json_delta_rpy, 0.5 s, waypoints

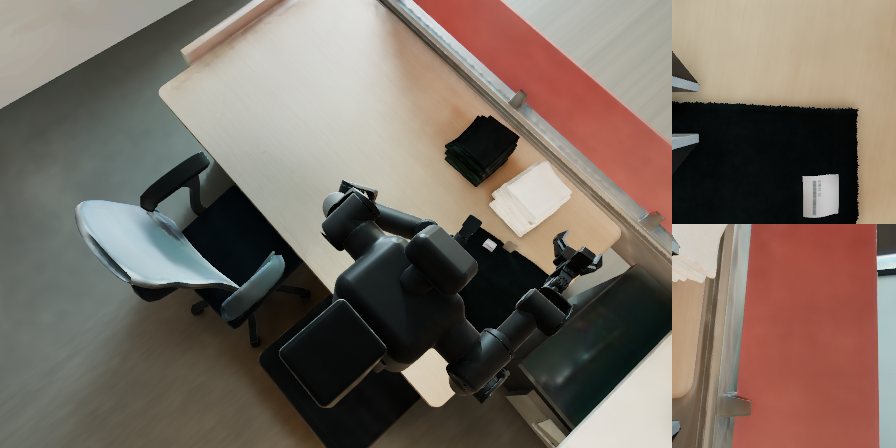R 570 -216 223, 95 15 -26, 16 -99 0, 107. L 306 23 23, 26 -2 -97, 17 -98 7, 32. Camera -305 -84 1805, 21 24 -95, 76 -65 0

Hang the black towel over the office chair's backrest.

{"left": {"position": {"x": -0.1, "y": -1.7, "z": -6.6}, "rotation": {"roll": 0.0, "pitch": 0.1, "yaw": -0.1}}}
